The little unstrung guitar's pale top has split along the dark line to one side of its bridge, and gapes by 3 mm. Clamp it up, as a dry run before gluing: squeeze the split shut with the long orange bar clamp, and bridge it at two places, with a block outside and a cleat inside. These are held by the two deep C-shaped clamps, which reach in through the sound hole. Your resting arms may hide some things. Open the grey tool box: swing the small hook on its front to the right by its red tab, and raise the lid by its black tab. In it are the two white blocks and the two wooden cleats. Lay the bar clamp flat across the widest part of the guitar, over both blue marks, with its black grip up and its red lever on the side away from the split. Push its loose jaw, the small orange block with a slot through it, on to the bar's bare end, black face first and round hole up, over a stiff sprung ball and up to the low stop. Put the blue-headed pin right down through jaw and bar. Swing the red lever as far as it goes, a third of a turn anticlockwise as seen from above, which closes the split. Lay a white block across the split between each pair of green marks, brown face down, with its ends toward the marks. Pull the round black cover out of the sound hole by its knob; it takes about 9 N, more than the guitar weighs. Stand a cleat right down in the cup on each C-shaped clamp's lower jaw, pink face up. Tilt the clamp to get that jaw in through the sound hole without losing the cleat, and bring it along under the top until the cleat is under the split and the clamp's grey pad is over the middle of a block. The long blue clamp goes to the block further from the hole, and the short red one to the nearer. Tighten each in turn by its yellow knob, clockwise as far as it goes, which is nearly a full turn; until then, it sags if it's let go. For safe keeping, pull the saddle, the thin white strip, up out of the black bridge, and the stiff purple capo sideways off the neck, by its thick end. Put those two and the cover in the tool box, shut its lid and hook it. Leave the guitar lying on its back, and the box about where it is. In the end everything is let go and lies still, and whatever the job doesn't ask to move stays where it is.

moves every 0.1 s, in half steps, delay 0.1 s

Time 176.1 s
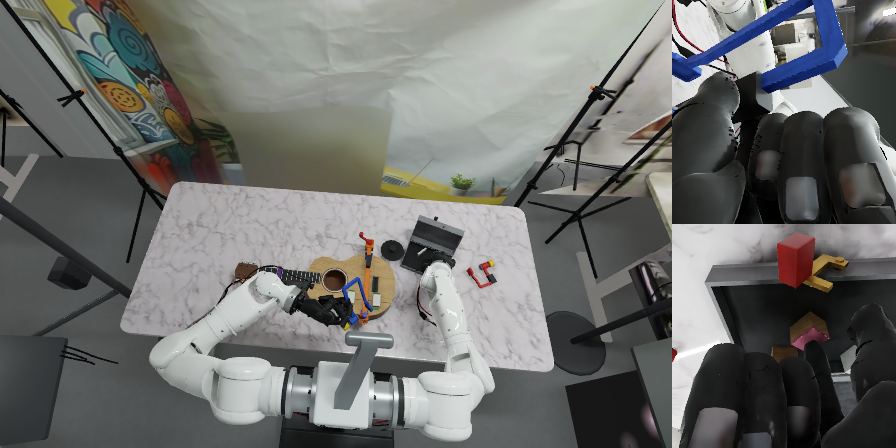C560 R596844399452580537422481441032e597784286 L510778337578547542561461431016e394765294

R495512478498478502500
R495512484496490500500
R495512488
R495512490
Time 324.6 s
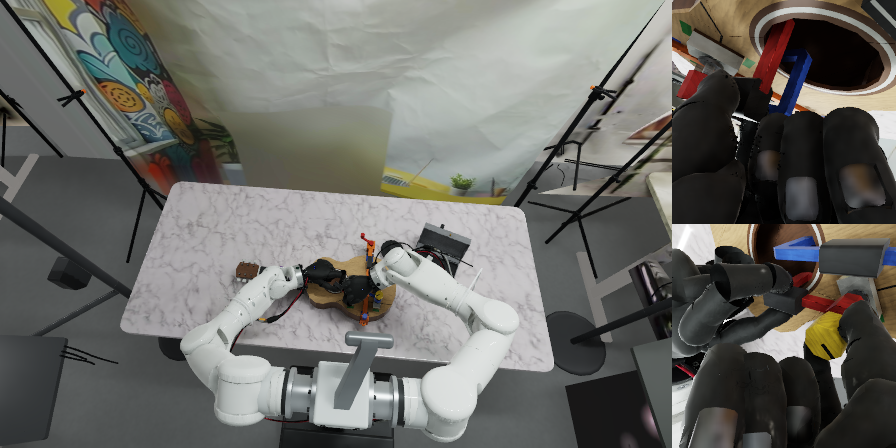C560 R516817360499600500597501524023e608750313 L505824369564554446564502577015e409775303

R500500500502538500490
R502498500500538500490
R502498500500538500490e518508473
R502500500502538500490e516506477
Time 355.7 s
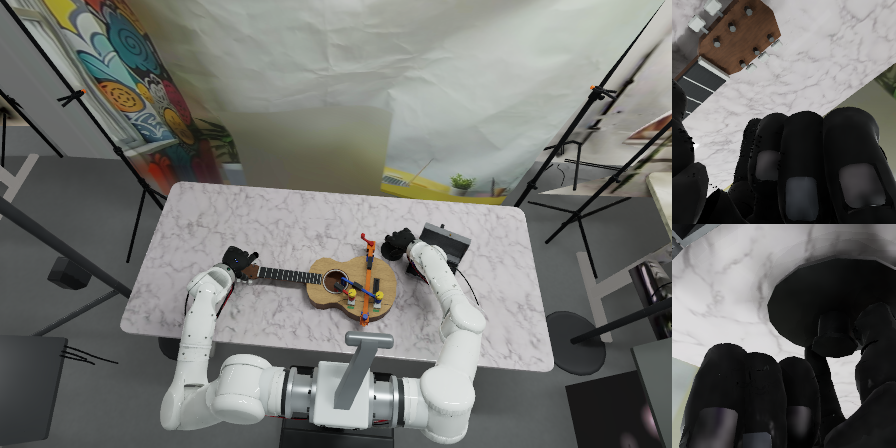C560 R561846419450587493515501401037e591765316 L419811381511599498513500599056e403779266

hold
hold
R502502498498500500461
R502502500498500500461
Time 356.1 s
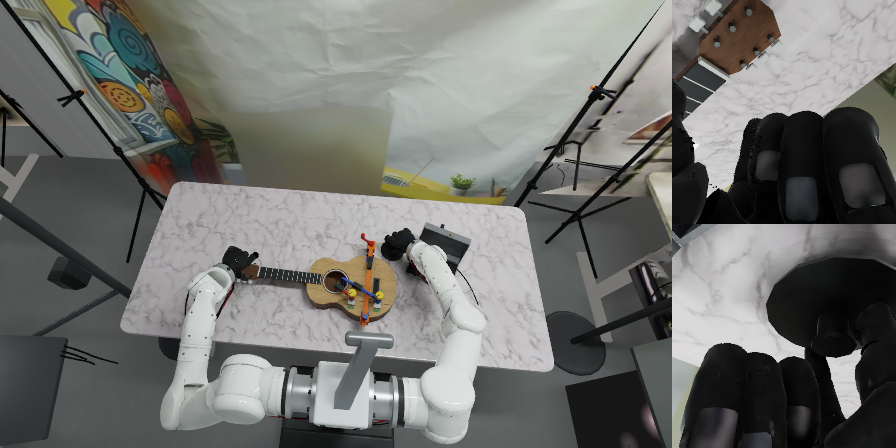C560 R560846419450586493515501401030e591765316 L419811381511599498513500599056e403779266

R502502500500500498481
R502502500500500498481
R502502498500500500481
hold
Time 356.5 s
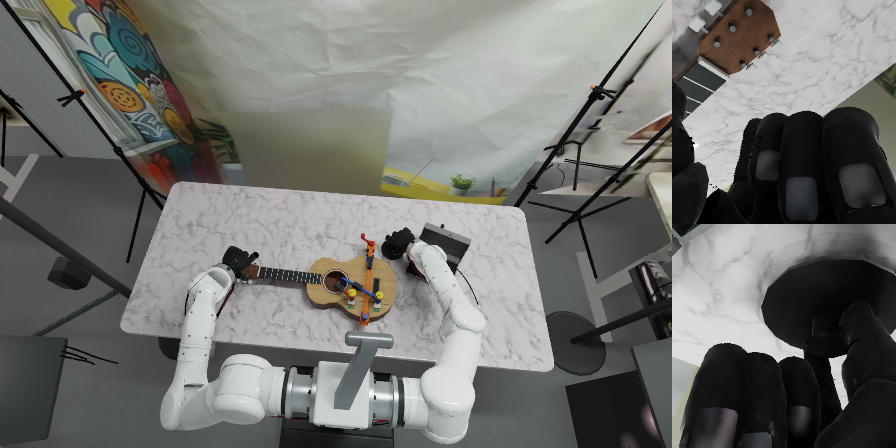C560 R560846420450587493515501401023e592765316 L419811381511599498513500599056e403779266

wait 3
R500480498
R500458498
R502438502502502502490
R502430500502504504490
R529430488502514502490
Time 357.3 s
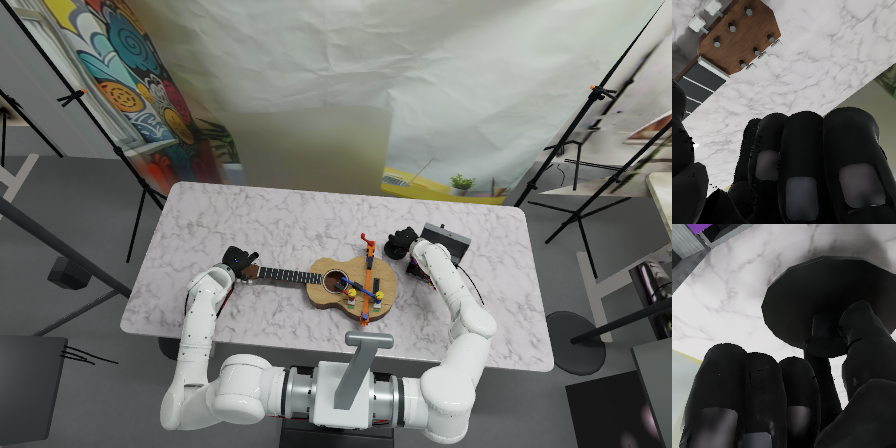C560 R563840417451587492513499401023e599763313 L419811381511599498513500599056e403779266

R549432477504522502490
R550448471502522502490
R542460471502518504490
R536468475502516504490
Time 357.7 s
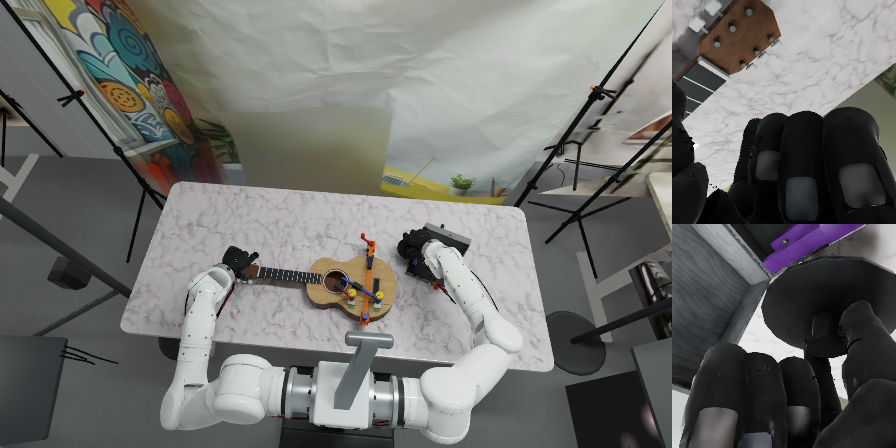C560 R575829412451587500497499400023e612759303 L419811381511599498513500599056e403779266

R546480475502520502490
R548488473502522502490
R550492472500520502490
R550498474500520502490
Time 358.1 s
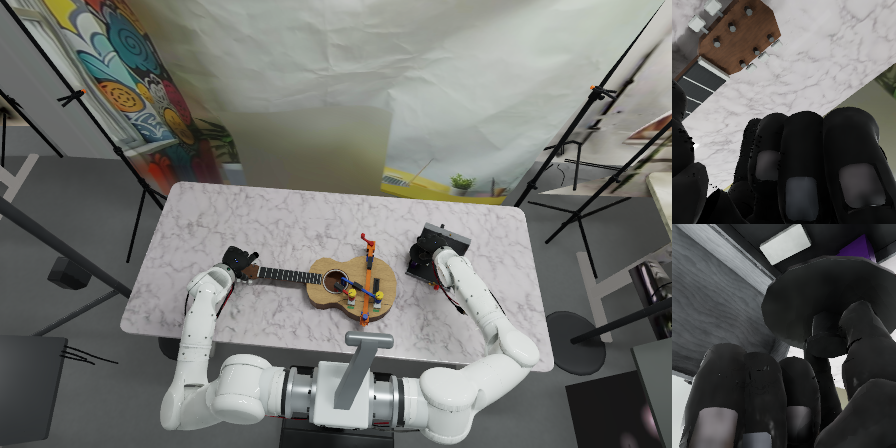C560 R587827406451587508482499402023e619757294 L419811381511599498513500599056e403779266

R552504474502522502490
R548508475502520502490
R547516477502518502490
R547522479502520502490
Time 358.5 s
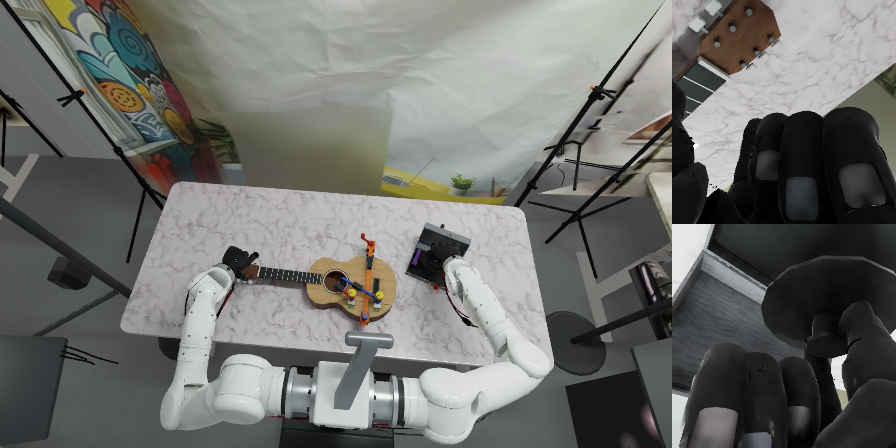C560 R599830399452586515467498406023e622755288 L419811381511599498513500599056e403779266

R545524481500518500490
R527526490502510500490
R516528499504506500490
R510526499502506502490
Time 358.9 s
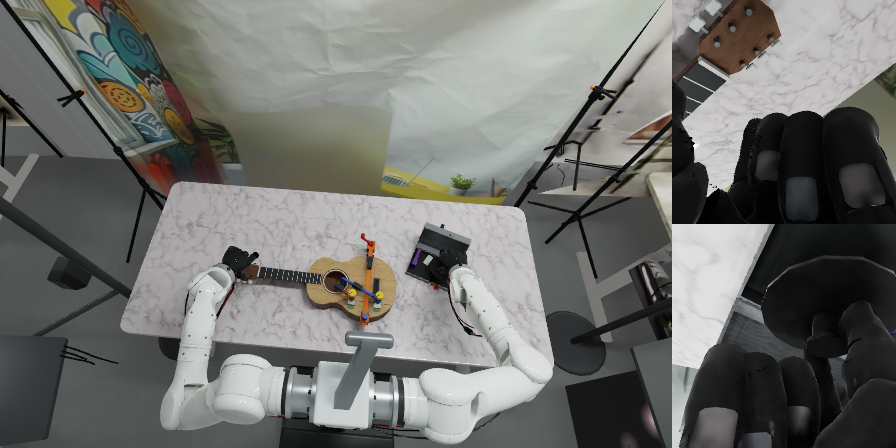C560 R606836395454586520458498409023e623756285 L419811381511599498513500599056e403779266

R504522502
R500518506
R498514506
R498510506
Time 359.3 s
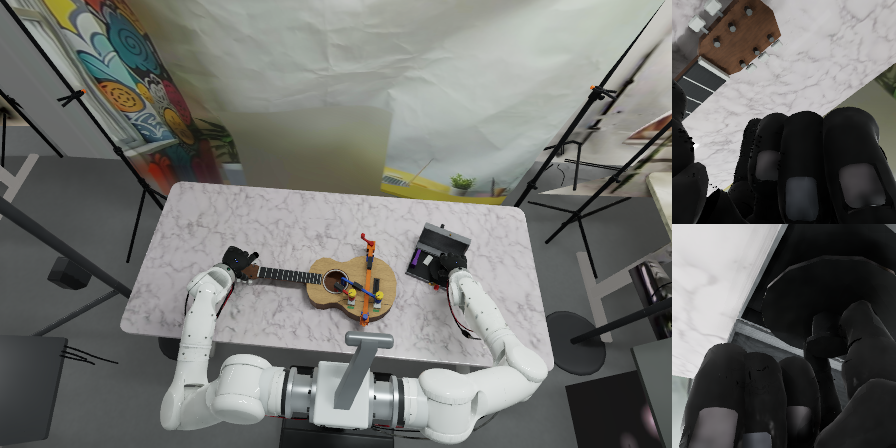C560 R607842395454586521456498410023e621759285 L419811381511599498513500599056e403779266

R498506506
R496506506
R496508506
R496510504
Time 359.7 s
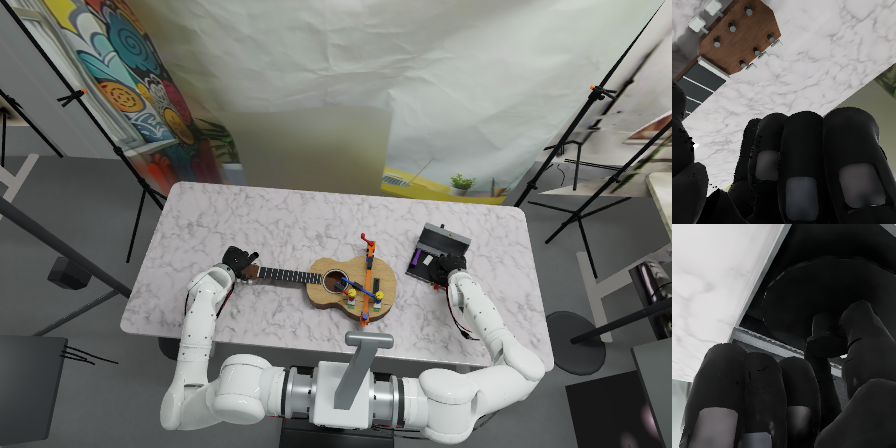C560 R607844395454586521456498410023e621760286 L419811381511599498513500599056e403779266

R498504504
R498498506
R498498504
R498498504
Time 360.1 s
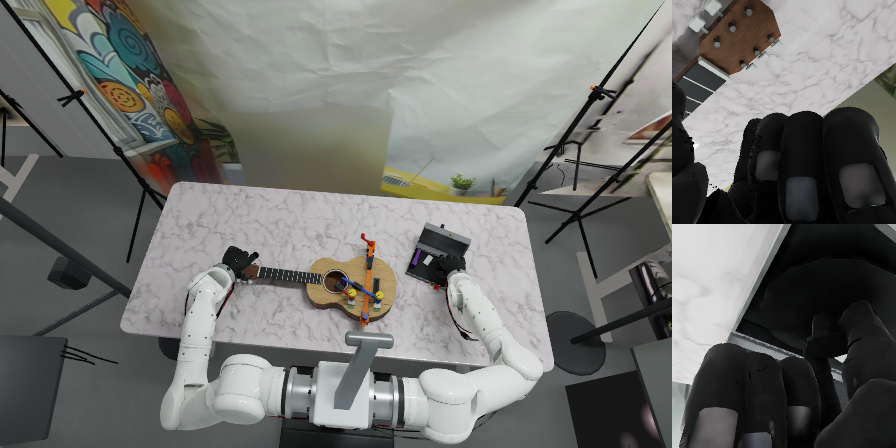C560 R607845395454586521456498410023e620760286 L419811381511599498513500599056e403779266

R498498504
R498498504
R498498504
hold
hold
R498498502500500500517
R498500502500500500517
R500500500500500500513
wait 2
